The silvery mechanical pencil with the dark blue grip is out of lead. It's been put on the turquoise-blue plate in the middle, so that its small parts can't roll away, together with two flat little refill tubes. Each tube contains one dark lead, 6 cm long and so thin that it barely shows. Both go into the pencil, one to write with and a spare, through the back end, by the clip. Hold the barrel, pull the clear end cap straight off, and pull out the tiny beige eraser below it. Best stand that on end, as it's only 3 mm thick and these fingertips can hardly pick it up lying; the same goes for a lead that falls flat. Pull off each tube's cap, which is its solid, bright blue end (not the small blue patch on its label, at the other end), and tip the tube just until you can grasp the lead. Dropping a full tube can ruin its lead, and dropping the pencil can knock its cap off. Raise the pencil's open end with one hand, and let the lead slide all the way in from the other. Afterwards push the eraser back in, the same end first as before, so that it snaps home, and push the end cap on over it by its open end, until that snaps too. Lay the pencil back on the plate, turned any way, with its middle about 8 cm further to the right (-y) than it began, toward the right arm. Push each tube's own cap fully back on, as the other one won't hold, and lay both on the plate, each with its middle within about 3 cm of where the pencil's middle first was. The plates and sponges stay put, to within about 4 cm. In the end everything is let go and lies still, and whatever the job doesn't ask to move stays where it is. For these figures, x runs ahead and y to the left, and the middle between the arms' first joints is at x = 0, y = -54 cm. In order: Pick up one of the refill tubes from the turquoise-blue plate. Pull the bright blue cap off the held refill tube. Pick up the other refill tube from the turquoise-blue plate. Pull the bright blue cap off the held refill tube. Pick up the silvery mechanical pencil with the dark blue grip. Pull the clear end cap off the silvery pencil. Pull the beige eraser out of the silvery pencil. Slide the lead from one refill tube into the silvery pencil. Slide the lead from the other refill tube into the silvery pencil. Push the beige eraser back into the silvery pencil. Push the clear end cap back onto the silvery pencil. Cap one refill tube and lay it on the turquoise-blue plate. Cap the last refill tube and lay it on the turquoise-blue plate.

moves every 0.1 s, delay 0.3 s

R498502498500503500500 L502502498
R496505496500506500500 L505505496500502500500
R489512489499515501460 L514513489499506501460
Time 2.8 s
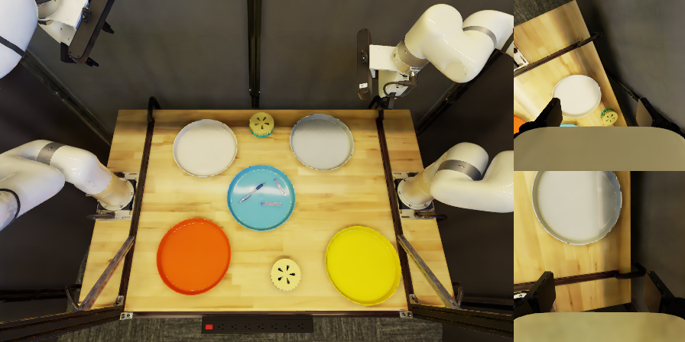C568 R587674378499598518493518402089 L398647392514596524536472589089

R483519483498524502460 L521520482499508502460
R477526477498531502460 L528527476499510503460
R472531472497537503462 L532531471499512503460
R470534470497538503474 L535534469498513503460
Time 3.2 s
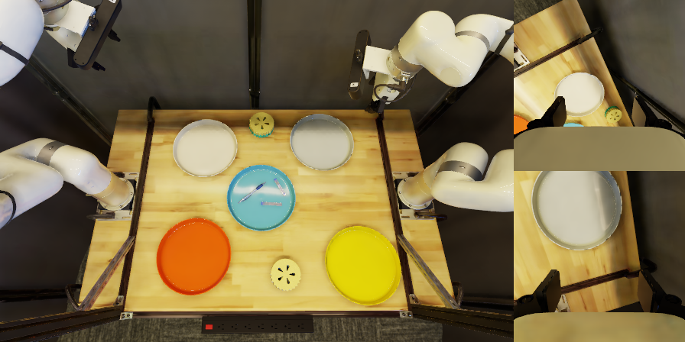C568 R583678374500598517468517407060 L404652388515596523543473586061

R471534470497540502486 L536535469498513504463
R471534469497540502500 L536536469498514504479
R470534470497540503500 L535536468498514504494
R470534470497540503500 L535536468498514504500
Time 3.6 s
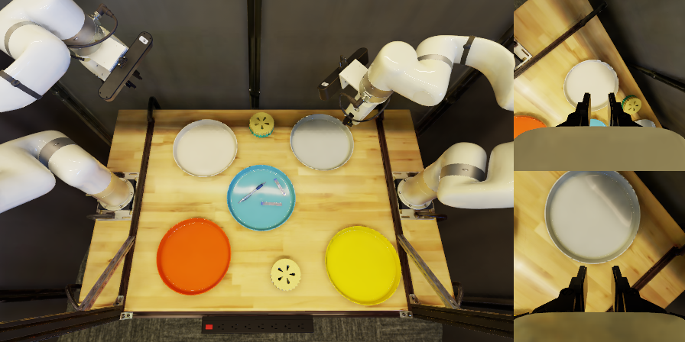C568 R569691362503599513418510444023 L419665376514597519559477577006

R471535470497540502500 L535537469498514504500
R471535469497540502500 L534537469498513504500
R471534469497541502500 L534537469498514505500
R470534470497540503500 L534537469498514505500
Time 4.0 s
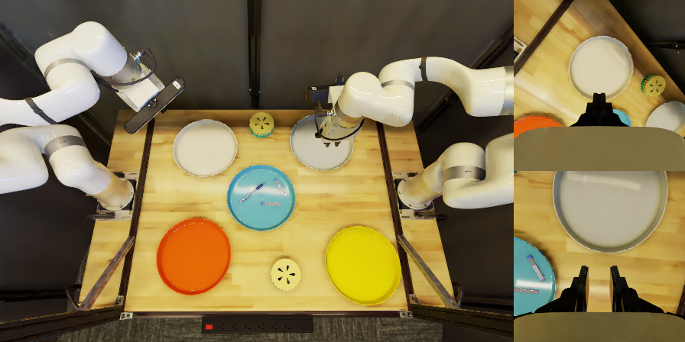C568 R556704349503600506400502506022 L435679363513598514575481564000

R470535470497540503500 L534538469498513505500
R472535470497541502500 L533538470499513505500
R471535470498541502500 L534537470499513505500
R471535470498540502500 L534537469498513505500
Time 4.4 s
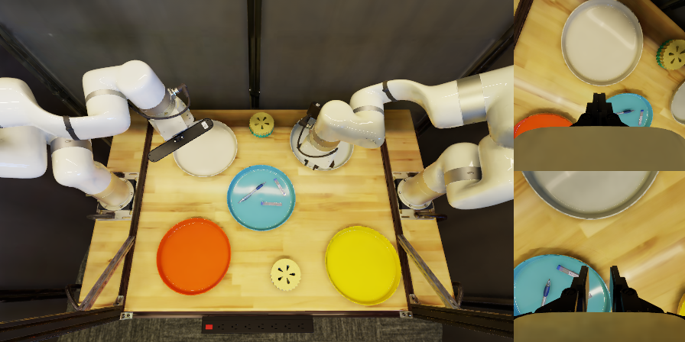C568 R542718336498600501425498566022 L451694349511599510587486547000

R472534471497539503500 L534537469498513505500
R476534475498532502500 L534537470499513505500
R480534478499524501500 L535537470499513505500
R485531484499513500500 L534537471498512505500
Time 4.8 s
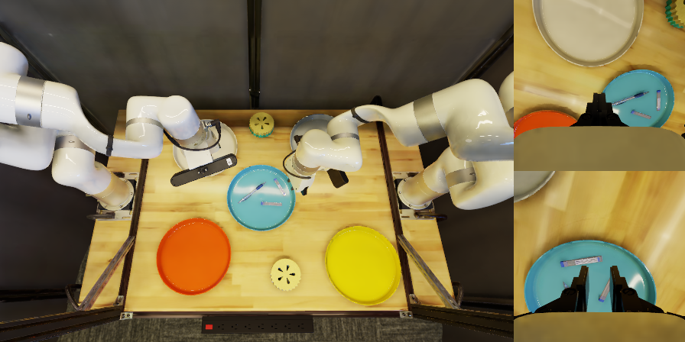C568 R528731324492600500482499598022 L466708336507600506595491529000

R491528489500504499500 L533536472498512504500
R495520494 L528530476499510503500
R498512496 L523525480500508503500
R498505498 L515516488500505502500
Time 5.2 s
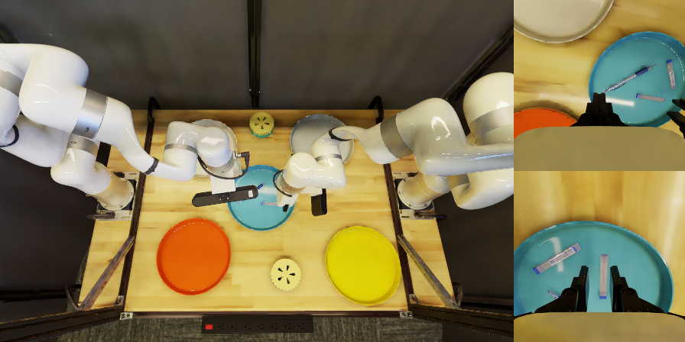C568 R521743317491600501505500600022 L481722323503600503599497510000

R499502499 L507509494500503502500
L503503498
L501501499
hold
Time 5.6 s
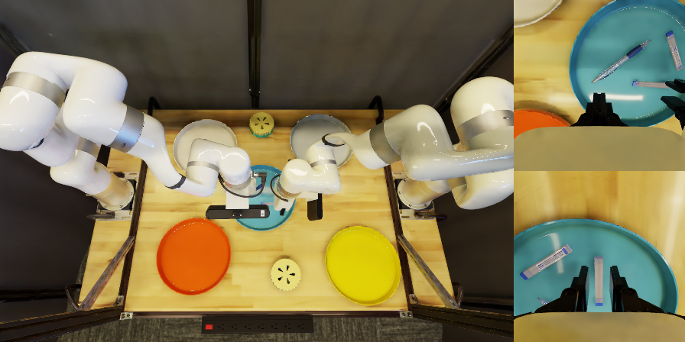C568 R521746316491600501505500600022 L488729318500600503600500502000

hold
R500501500
R500502500
R500503500
R501503500
R501503500
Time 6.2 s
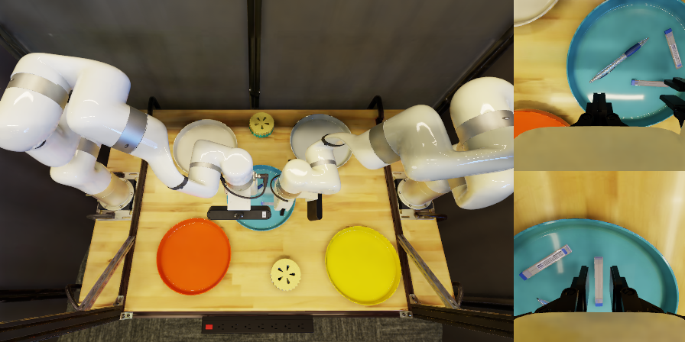C568 R521746316491600501505500600022 L488730317500600503600500501000

R500503500
R501503500
R501502500
R500502500
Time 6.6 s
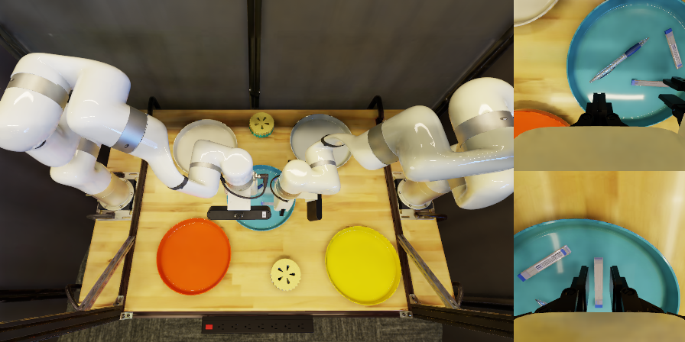C568 R521747316491600501505500600022 L488730317500600503600500501000

R500503500
R501504500
R500503500
R500503500
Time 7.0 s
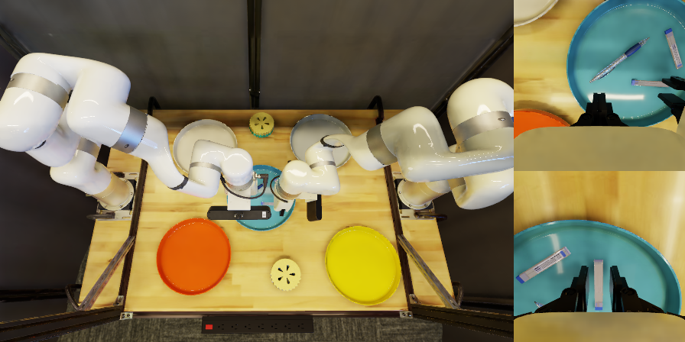C568 R521748316491600501505500600022 L488730317500600503600500501000

R500502500
R500502500
R500503500
R501503500
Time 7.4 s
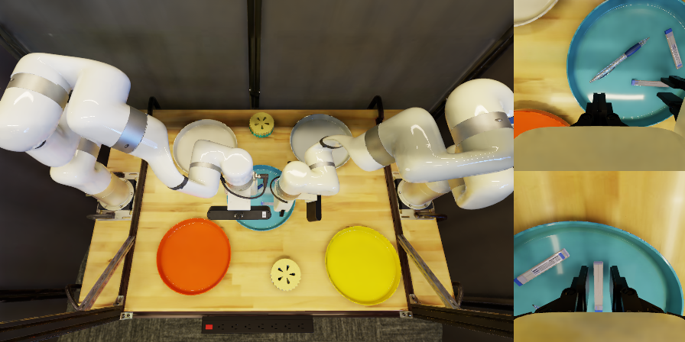C568 R521749316491600501505500600022 L488730317500600503600500501000

R501503500
R500503500
R501503501
R501502501
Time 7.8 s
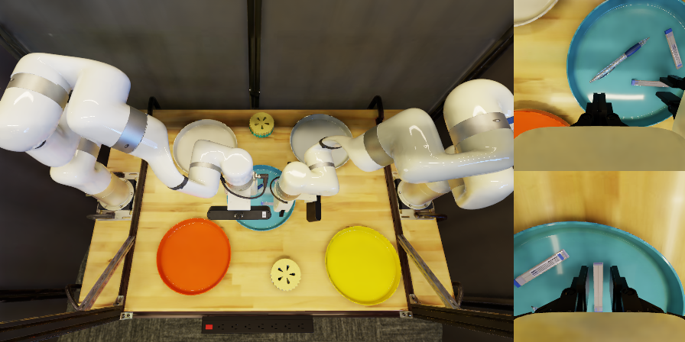C568 R520750316491600501505500600022 L488730317500600503600500501000

R500502500
R500503500
R501503501
R500503501
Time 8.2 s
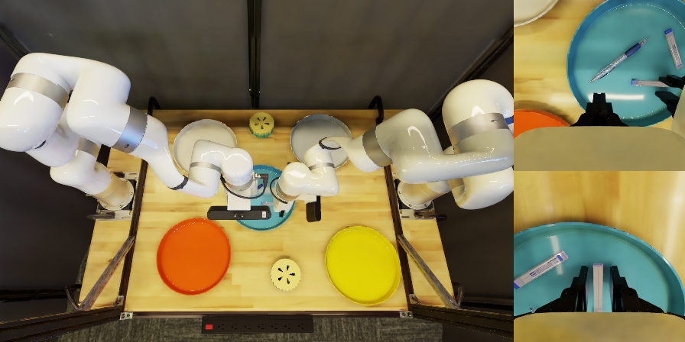C568 R521751316491600501505500600022 L488730317500600503600500501000

R500503500
R501503500
R500502501
R500503501
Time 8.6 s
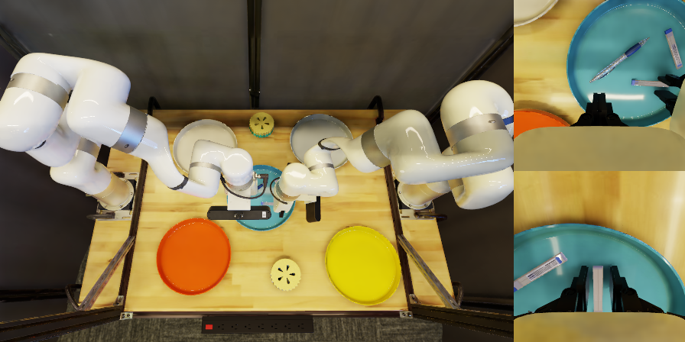C568 R521752316491600501505500600022 L488730317500600503600500501000

R500503500
R500500500
R500500500
hold
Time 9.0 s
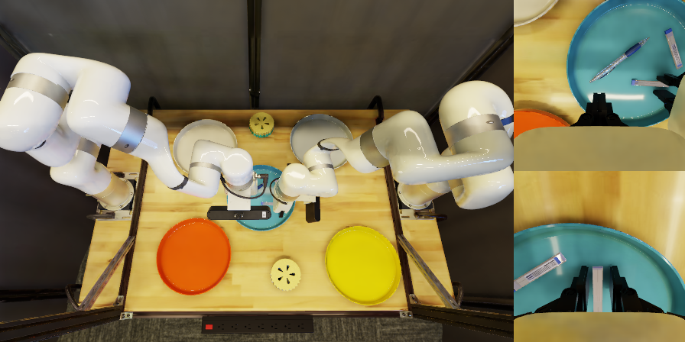C568 R520753316491600501505500600022 L488730317500600503600500501000

hold
R501501500500500500495
R501501500500500500495
R501500500500500500489
R501500500500500500490
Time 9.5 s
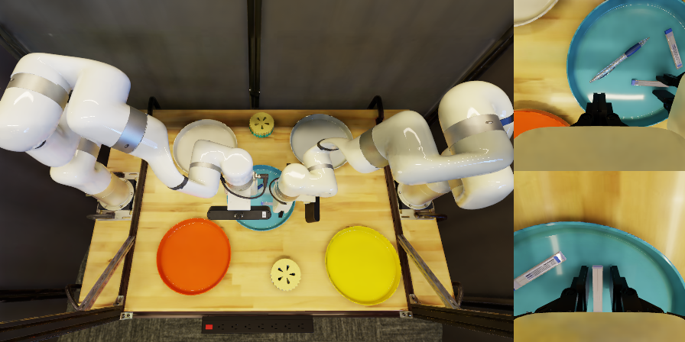C568 R520753316491600501505500600021 L488730317500600503600500501000

R500501500500500500492
R500500500500500500494
R500500500500500500495
R500500500500500500495
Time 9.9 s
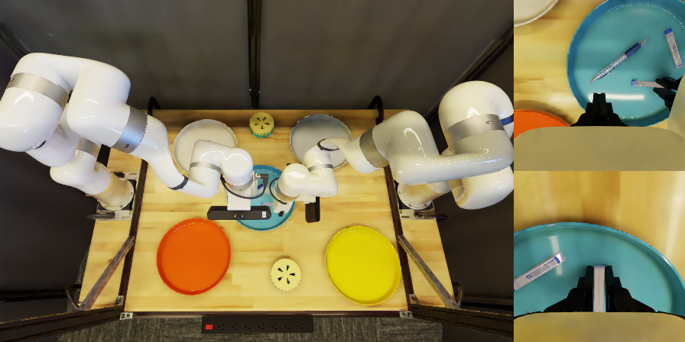C568 R520753316491600501505500600010 L488730317500600503600500501000

R500500500500500500495
R500500500500500500505
hold
hold
hold
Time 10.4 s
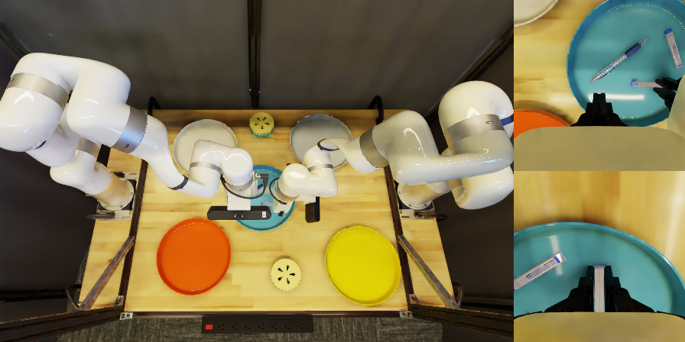C568 R520753316491600501505500600010 L488730317500600503600500501000

R500499500
R500497500
R500489500
R499482500
R497474502500495501500
R497469504500490501500
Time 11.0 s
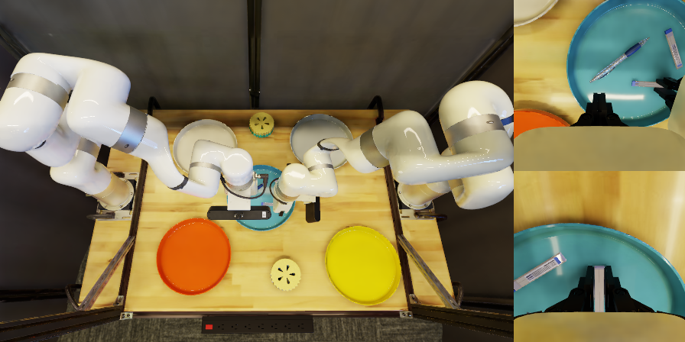C568 R521751316492600501505500600010 L488730317500600503600500501000

R494471511500479501500
R492475516499468501500
R491479520499462501500
R490480522500458501500
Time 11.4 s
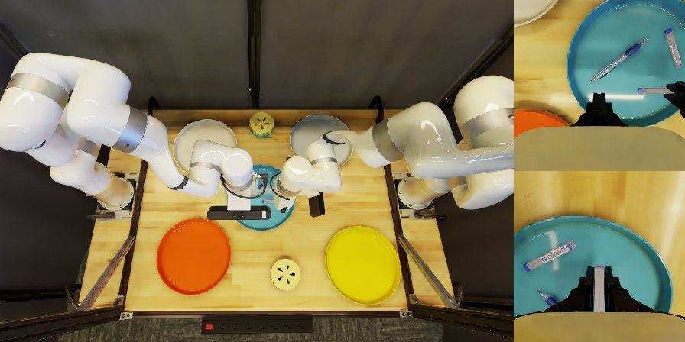C568 R520741318492600499484499599010 L488730317500600503600500501000

R490481522500459501500 L504500499
R490481522500459501500 L507499497
R490482521500460501500 L518495493
R490483521499461501500 L529492489
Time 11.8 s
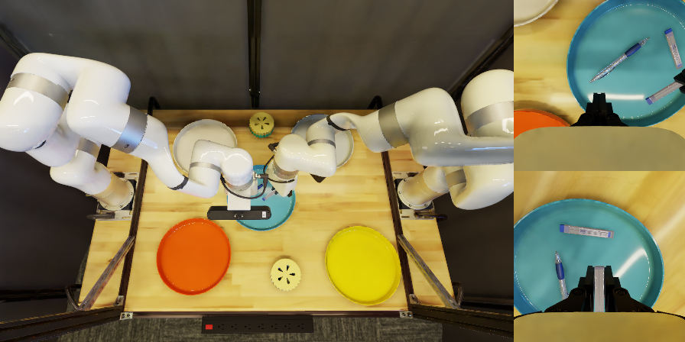C568 R517733326494600494428500569010 L489730317500600503600500501000

R492486518499467501500 L538491489
R492487515500473501500 L541492491
R495492509500483500500 L537495498
R496495506500492500500 L533497504
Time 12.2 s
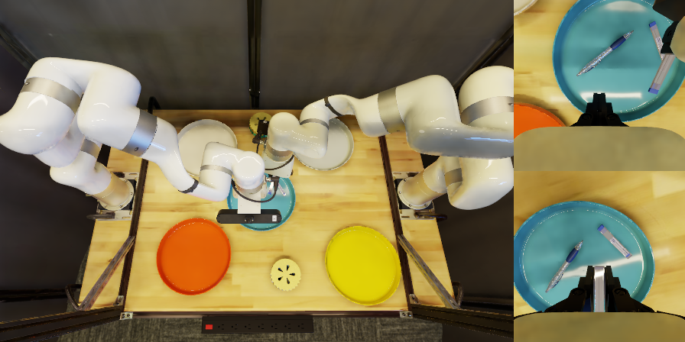C568 R514727335498600491401500516010 L499727313499600503600501501000

R498498503500497500500 L524499509
R498498501 L516500509
L508500507
L503500505
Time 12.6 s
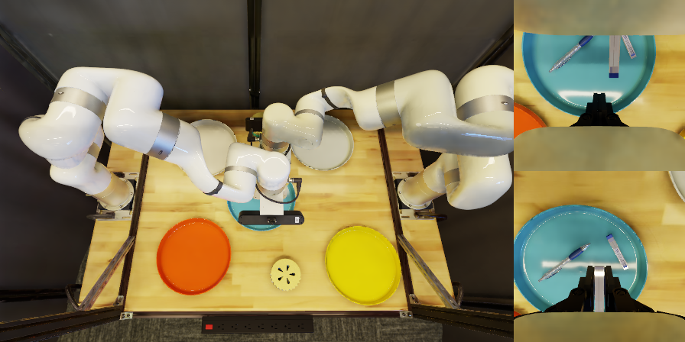C568 R513725337500600491400500498010 L512726314500600503600500501000

L501500503
hold
hold
hold
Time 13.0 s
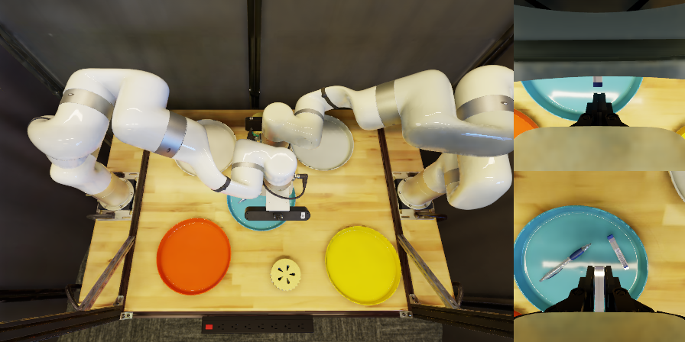C568 R513725337500600491400500499010 L514726316500600503600500501000

L500500502
L500500503
L500500503
L500500502
L499500503
L499500503
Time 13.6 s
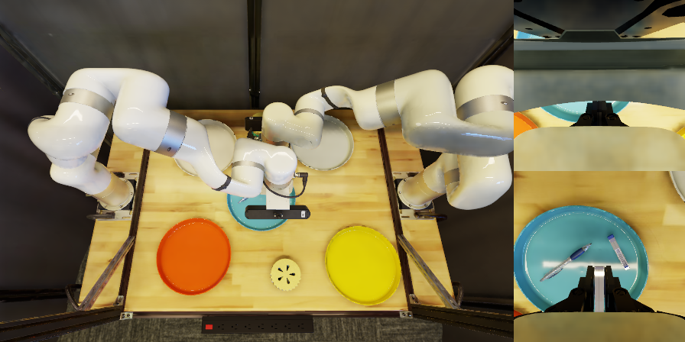C568 R513725337500600491400500499010 L514726317500600503600500501000

L500499503
L501499502
L500499503
L500499503
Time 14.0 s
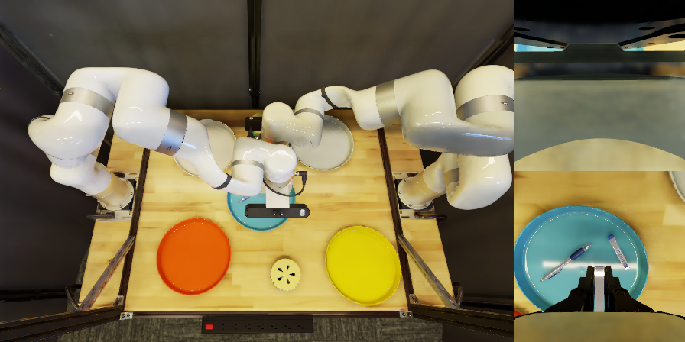C568 R513725337500600491400500499010 L513726318499600503600501501000

L500499503
L500500500
hold
hold
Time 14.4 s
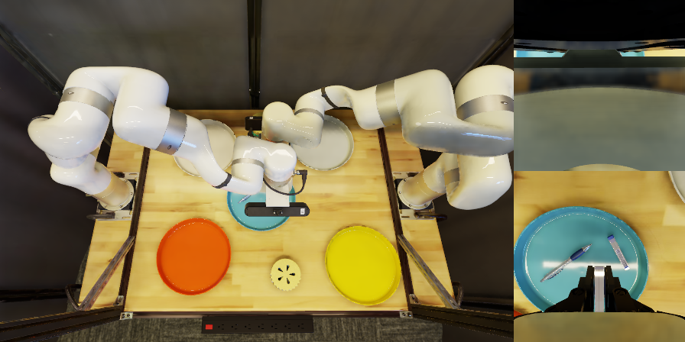C568 R513725338500600491400500499010 L514726319499600503600501501000

hold
L500500501500500500520
L500500501500500500520
L500500501500500500516
L500500500500500500505
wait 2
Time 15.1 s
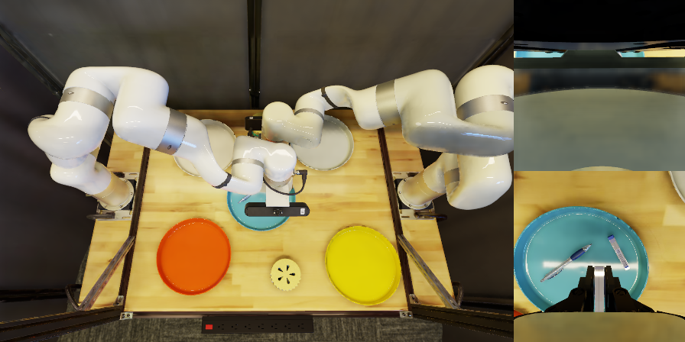C568 R513725337500600491400500499010 L514726319500600503600500501018

hold
L500500501
L500500502
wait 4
L500500501500500500495
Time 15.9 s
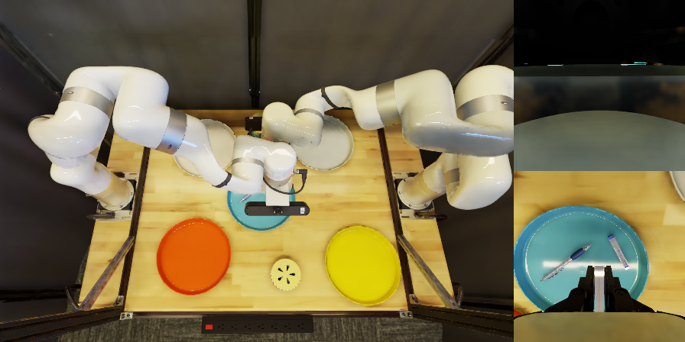C568 R513725337500600491400500499010 L514726319500600503600500501019

L500500501500500500495
L500500500500500500491
L500500500500500500492
L500499500500500500493
L501499500500500500495
L501499500500500500495
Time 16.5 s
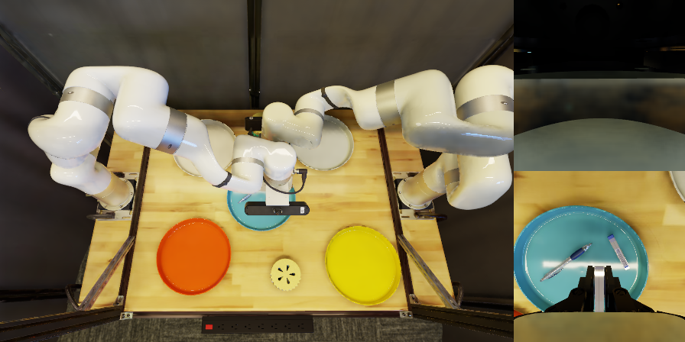C568 R513725337500600491400500499010 L513726320499600503600501501009

L501500500500500500495
L500500500500500500505
hold
hold
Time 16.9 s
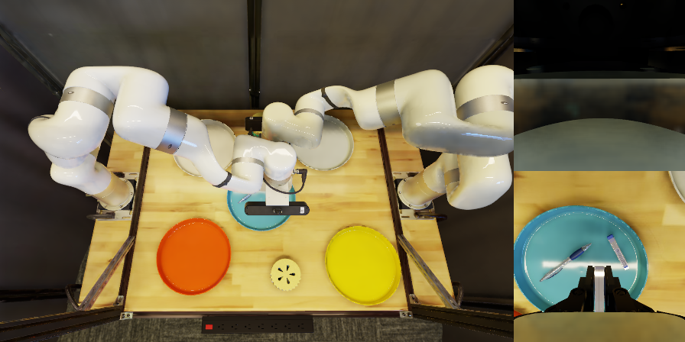C568 R513725337500600491400500499010 L513726320499600503600501501009

hold
L500500499
L500500497
L500500494
L500500492
L500500492
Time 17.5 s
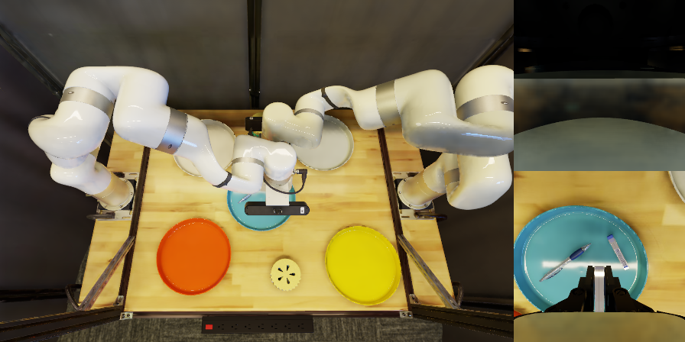C568 R513725337500600491400500499010 L513726319499600503600501501009

L499501493
L499501495
L499501498
hold
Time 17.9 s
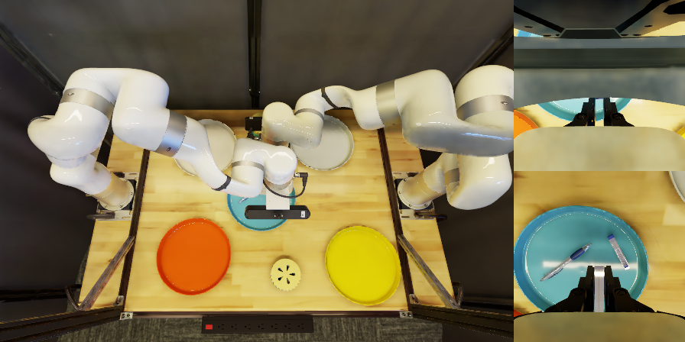C568 R513724337500600491400500499010 L514725316500600503600500501009

L499502500
L498502500
L498502500
hold
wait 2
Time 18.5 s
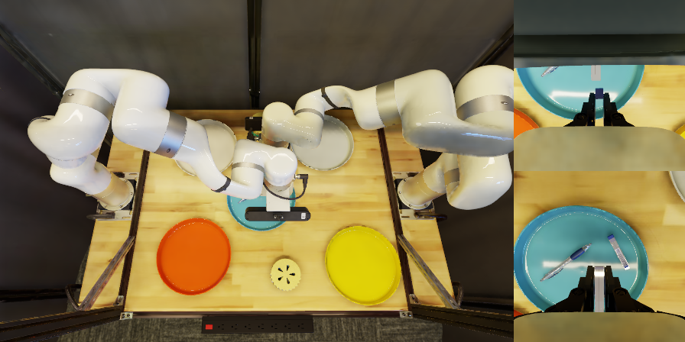C568 R513724337500600491400500499010 L514725316500600503600500501009

R505502500 L496502500
R509504499 L492503501
R523510497 L479505502
R535515495 L468507503
R550520493 L454510505
R557522492 L446513506
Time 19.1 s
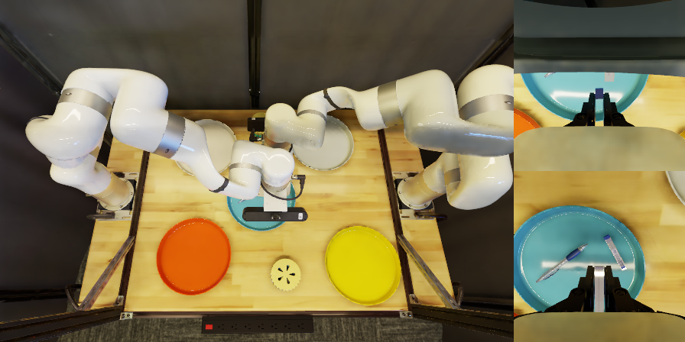C568 R517727337499600491400499499010 L510727316500600503600500501009

R560524491 L440515506
R560525491 L440514506
R551527493 L439515506
R540528494 L440515506
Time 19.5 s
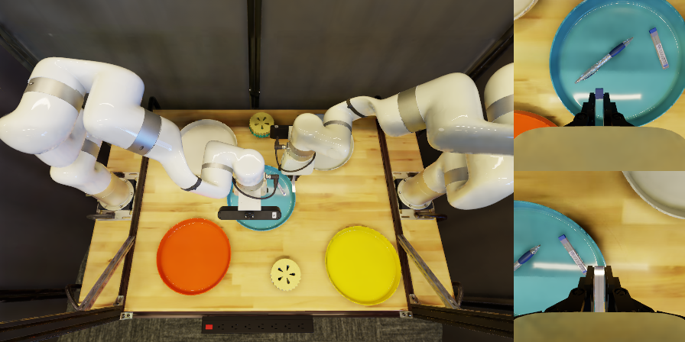C568 R538736334499600491400499499010 L489733318500600503600500501009

R526528496 L442515506
R515528497 L444515505
R508521498 L457519504
R506514499 L468524503
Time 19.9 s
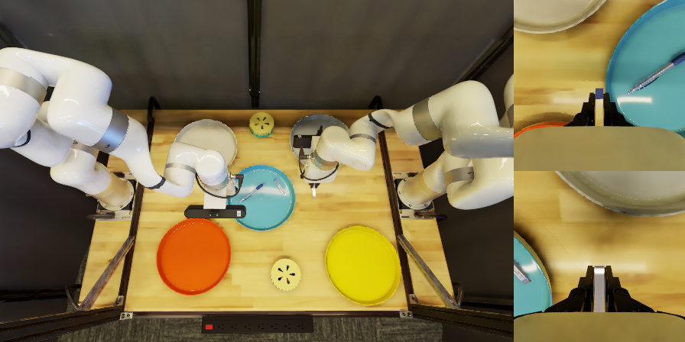C568 R554746332499600491400499499010 L465739320500600503600500501009

R501507500 L481525502
R501504499 L488524501
L494517501
L496511501
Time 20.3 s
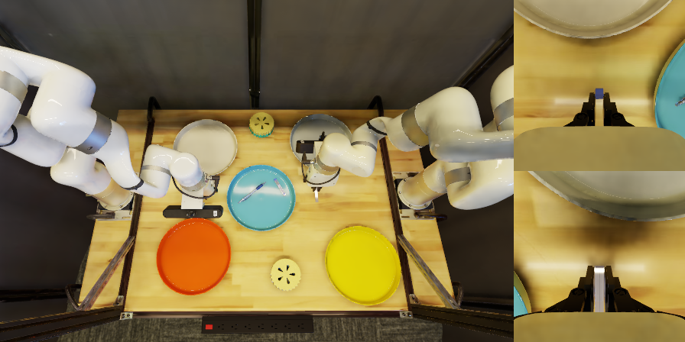C568 R556753332500600491400500499010 L452747322500600503600500501009

L499506500
L499503500
hold
hold
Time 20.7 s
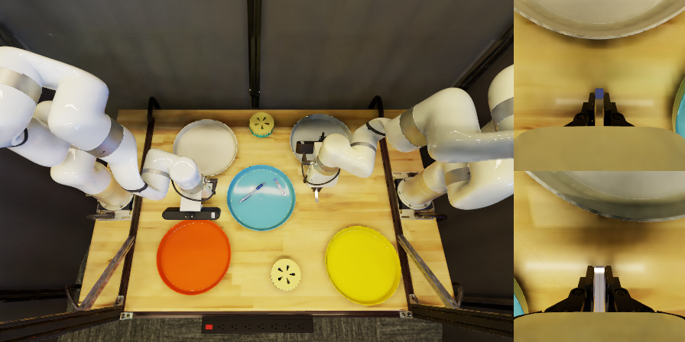C568 R556753332500600491400500499010 L450753322499600503600501501009

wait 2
R500501500 L500501500
R500502500 L500502500
R500502500 L500503500
R500502500 L500503500
R500502500 L500502500
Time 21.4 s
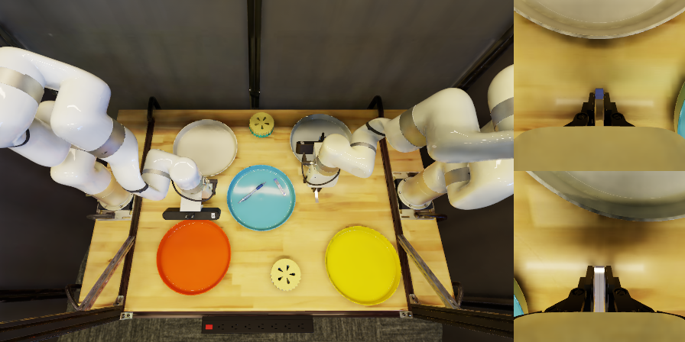C568 R556754331500600491400500499010 L450753322499600503600501501009

R500500500 L500500500
hold
hold
hold
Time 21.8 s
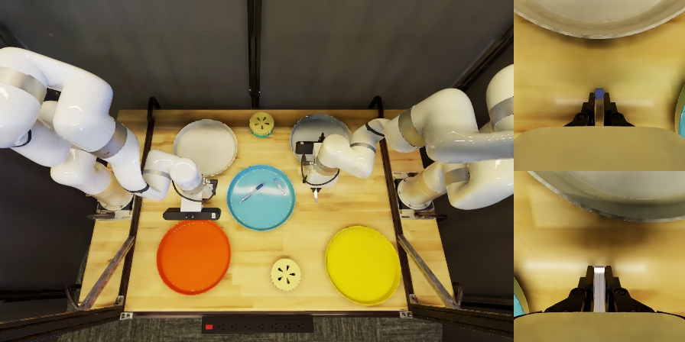C568 R555754331500600491400500499010 L450754322500600503600500501009

R500501500
hold
R500502500
R500500500
R500500500
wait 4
